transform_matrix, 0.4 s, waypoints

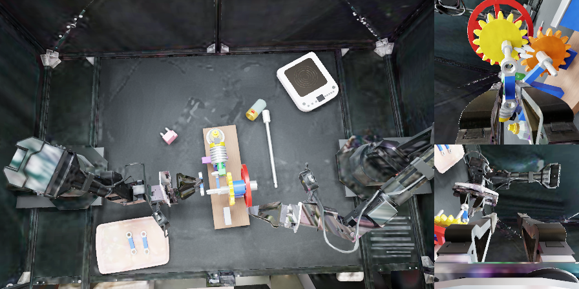R -135 -57 288, 22 96 -17, 11 15 98, 27. L -51 73 138, 10 -99 1, -33 -4 -94, 11. Camera -158 24 1053, 23 -1 -97, -4 -100 0
right matrix: -0.969 0.107 0.225 -0.135 0.239 0.154 0.959 -0.057 0.068 0.982 -0.174 0.288; gripper: 0.027
left matrix: -0.939 -0.328 0.101 -0.051 -0.093 -0.040 -0.995 0.073 0.330 -0.944 0.007 0.138; gripper: 0.011

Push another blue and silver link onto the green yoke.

right matrix: -0.968 0.108 0.224 -0.135 0.239 0.154 0.959 -0.057 0.069 0.982 -0.175 0.288
left matrix: -0.940 -0.327 0.098 -0.050 -0.093 -0.030 -0.995 0.068 0.329 -0.944 -0.002 0.136; gripper: 0.000
